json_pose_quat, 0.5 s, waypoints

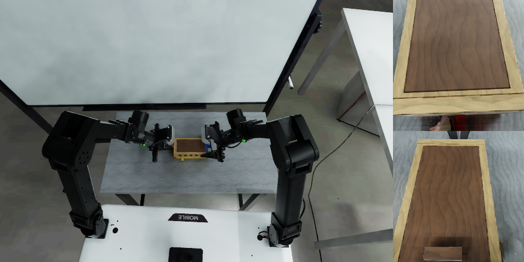R 323 -45 5, -7 80 -59, 100 8 0, 72. L 323 89 -12, 8 -72 -69, -100 -8 -2, 0. Camera -86 -24 817, 51 1 -86, 4 -100 1
{"right": {"position": [0.323, -0.045, 0.005], "rotation": [0.333, -0.606, -0.655, -0.305], "gripper": 0.072}, "left": {"position": [0.323, 0.089, -0.012], "rotation": [0.261, 0.673, -0.624, 0.298], "gripper": 0.000}}

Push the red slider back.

{"right": {"position": [0.322, -0.047, 0.002], "rotation": [0.345, -0.606, -0.645, -0.312], "gripper": 0.086}, "left": {"position": [0.323, 0.110, 0.011], "rotation": [0.279, 0.669, -0.625, 0.290], "gripper": 0.033}}
